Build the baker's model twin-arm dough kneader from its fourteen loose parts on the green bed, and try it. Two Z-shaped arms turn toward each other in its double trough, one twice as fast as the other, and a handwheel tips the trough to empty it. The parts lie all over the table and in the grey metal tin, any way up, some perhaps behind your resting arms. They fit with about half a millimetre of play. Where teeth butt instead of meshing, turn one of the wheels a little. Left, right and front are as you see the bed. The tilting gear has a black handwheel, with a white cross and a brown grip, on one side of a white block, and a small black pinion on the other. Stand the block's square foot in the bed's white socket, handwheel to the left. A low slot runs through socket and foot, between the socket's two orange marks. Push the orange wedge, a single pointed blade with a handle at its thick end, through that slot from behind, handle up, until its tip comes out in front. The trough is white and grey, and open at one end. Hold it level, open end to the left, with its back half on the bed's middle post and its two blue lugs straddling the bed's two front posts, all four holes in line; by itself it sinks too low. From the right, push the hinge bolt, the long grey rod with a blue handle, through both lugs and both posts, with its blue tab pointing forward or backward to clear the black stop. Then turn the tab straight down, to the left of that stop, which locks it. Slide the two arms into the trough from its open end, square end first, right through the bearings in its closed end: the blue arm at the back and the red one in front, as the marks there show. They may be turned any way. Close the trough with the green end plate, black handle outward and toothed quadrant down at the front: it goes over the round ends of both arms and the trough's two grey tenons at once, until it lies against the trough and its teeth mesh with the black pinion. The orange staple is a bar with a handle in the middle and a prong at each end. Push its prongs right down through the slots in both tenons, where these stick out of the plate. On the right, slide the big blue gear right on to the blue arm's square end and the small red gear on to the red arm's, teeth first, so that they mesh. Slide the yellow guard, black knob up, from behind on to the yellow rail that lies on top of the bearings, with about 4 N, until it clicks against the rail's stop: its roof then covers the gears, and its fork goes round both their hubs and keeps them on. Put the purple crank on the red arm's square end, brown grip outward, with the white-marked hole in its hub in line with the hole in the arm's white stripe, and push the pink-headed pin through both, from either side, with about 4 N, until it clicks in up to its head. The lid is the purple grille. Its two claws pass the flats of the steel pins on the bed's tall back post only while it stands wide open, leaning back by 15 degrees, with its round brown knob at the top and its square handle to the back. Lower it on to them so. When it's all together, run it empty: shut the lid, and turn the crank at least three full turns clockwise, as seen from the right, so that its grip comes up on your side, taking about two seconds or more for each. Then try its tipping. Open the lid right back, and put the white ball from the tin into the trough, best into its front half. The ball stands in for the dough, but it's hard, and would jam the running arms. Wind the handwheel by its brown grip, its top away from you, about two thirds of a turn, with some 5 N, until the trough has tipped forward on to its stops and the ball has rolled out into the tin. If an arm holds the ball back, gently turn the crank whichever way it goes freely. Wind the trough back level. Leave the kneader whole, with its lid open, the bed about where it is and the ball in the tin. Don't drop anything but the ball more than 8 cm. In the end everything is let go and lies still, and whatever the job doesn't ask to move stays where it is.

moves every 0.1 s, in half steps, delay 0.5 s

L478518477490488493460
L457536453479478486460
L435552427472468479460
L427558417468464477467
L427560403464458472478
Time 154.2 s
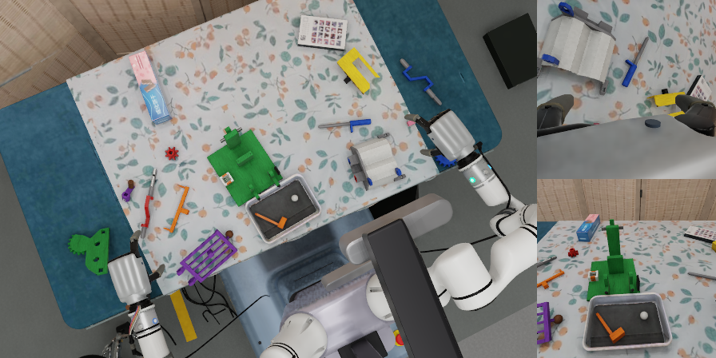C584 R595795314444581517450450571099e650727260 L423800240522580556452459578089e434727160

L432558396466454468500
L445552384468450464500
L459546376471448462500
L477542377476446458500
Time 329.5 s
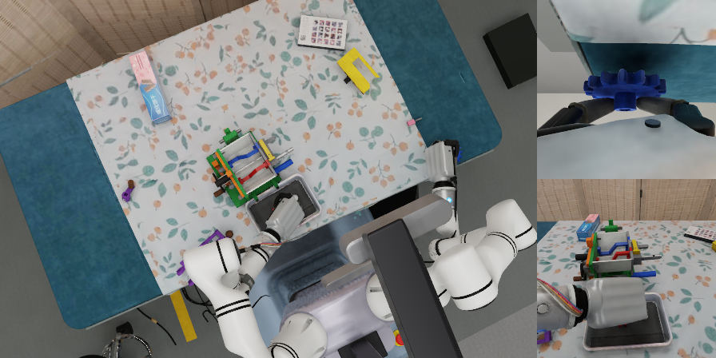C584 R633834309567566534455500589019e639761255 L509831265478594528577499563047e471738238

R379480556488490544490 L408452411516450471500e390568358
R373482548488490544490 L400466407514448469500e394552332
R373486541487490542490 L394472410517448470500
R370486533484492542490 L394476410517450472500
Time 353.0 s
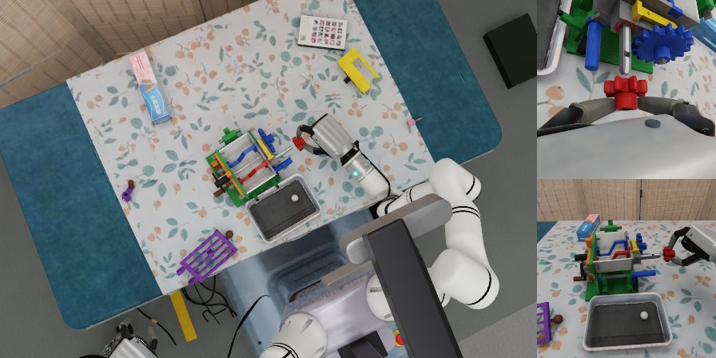C584 R522819314427568498452451573017e607762278 L417807192491580560421458544048e444742145

R491500494
R491500494
R491498494
R492500493
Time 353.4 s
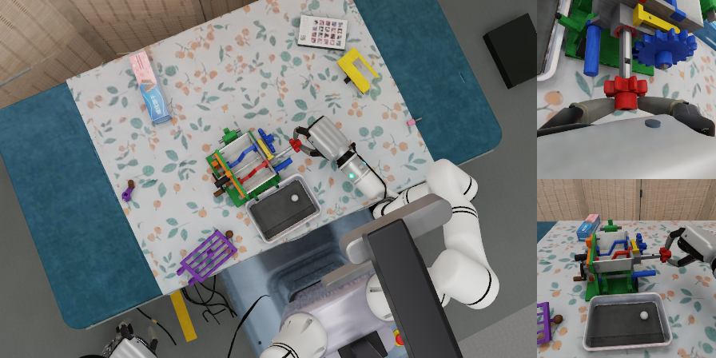C584 R520819313427569498452451573017e606763278 L417807192491580560421458544048e444742145

R492500493
R492500493
R491498494
R490498493
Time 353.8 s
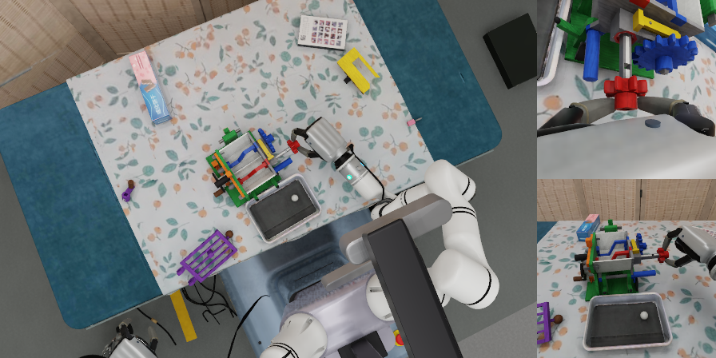C584 R519819312427569498452451573017e605763277 L417807192491580560421458544048e444742145

R487498492
R486500491
R484500489
R486500488
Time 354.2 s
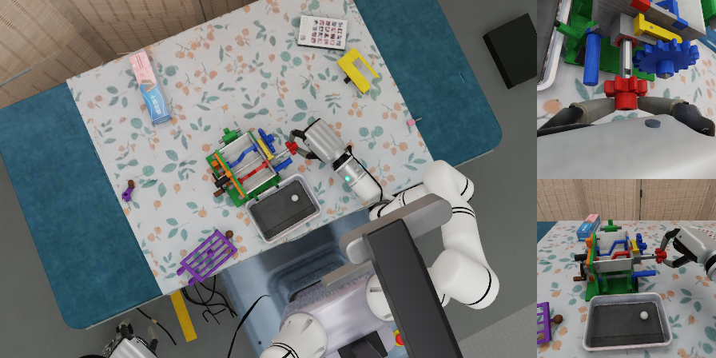C584 R517819311427569498452452573017e604764277 L417807192491580560421458544048e444742145

R500500500500500500490
R500500500
hold
hold
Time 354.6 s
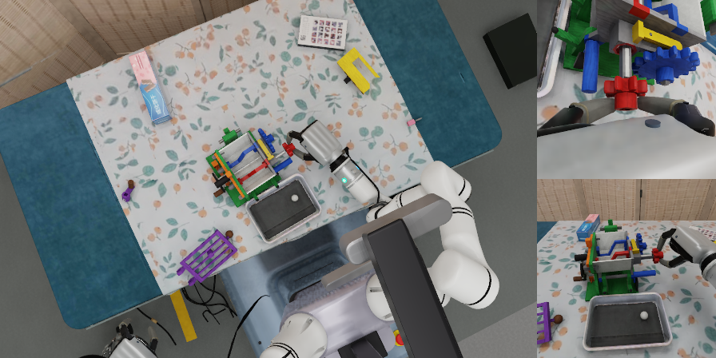C584 R515820310427569499453451574017e603765277 L417807192491580560421458544048e444742145

hold
R495500496
R491500492
R492500493
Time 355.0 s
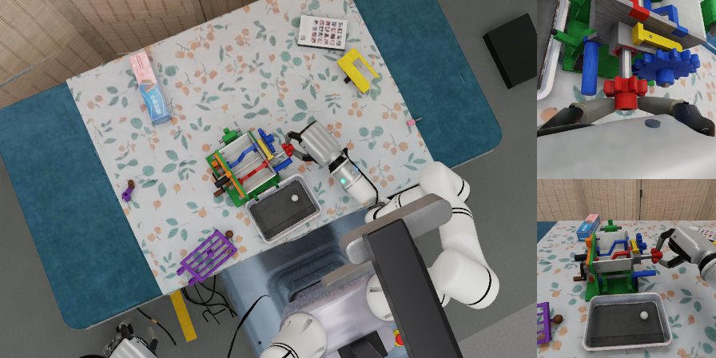C584 R515820310427569498453451573017e603765277 L417807192491580560421458544048e444742145

R500500500
R500500500500500500490
hold
hold
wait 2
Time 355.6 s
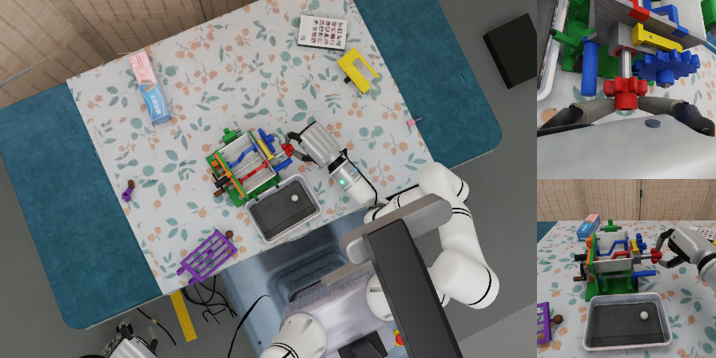C584 R514820310427569499453452574017e602765276 L417807192491580560421458544048e444742145

hold
R499500498500500497490
R498500497500496497490
R496500498502492499490
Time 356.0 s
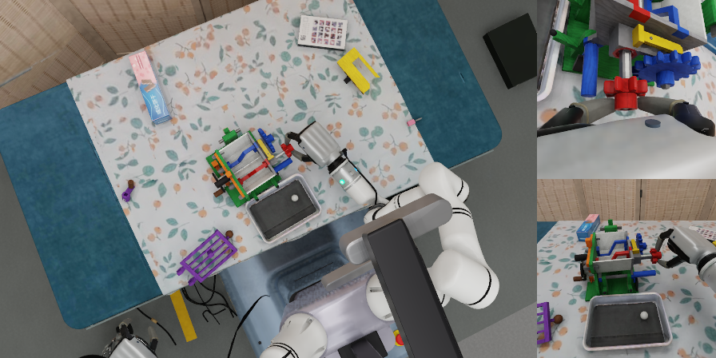C584 R515820310428569499453451573017e602765277 L417807192491580560421458544048e444742145

R498500497500494500490
R498500497498498504490
R498500497498502504490
R498502497500506500490
R496500498502504496490
R495500496504502495490
